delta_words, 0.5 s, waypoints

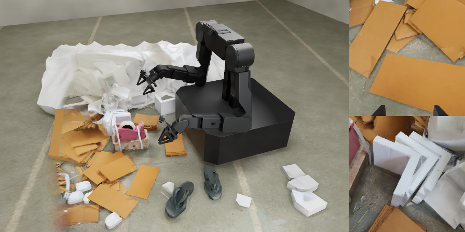R -214 996 1769, -73 63 -24, -45 -19 87, 99. L -74 1062 1311, -76 61 -24, -6 30 95, 34. Camera 1309, 0 56 83, 100 0 0

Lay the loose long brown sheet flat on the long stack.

R right 20 up 36 away 21 tipaway 5 cw 8 tipright 31 L left 45 down 84 away 34 tipaway 6 cw 8 tipright 28
